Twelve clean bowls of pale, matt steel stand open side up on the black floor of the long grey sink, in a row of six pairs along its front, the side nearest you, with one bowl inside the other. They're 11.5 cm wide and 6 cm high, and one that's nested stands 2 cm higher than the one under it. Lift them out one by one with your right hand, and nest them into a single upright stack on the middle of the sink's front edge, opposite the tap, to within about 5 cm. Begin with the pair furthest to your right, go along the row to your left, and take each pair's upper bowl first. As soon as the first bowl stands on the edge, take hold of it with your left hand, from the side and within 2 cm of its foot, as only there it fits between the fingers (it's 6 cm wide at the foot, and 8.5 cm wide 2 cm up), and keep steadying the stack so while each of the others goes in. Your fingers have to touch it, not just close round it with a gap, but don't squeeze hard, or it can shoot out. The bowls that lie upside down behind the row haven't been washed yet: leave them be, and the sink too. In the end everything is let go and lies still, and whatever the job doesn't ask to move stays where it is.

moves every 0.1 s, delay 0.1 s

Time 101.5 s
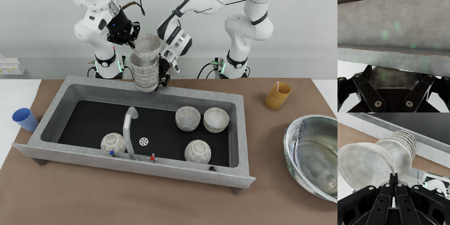C554 R470631424530593523407533487002e398584512 L479690424452511413588501452085e588593490

R484500508497504503497
R487499508498503502497
R491497507
R494497504
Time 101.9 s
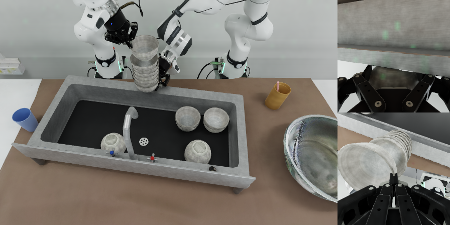C554 R467632425528594521405530489002e396584514 L479690424452511413588501452085e588593490

R497498501
hold
R502501497
R502501497
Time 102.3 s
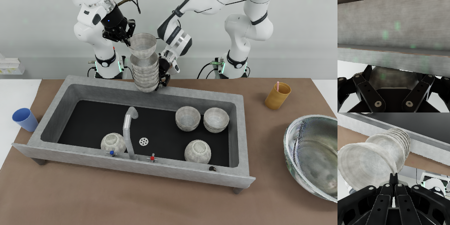C554 R465631427529594520405531490002e393585517 L479690424452511413588501452085e588593490

R502501497
R502501497
R502501497
R502501497
R502501497
R502500497
R501500497
R501498498
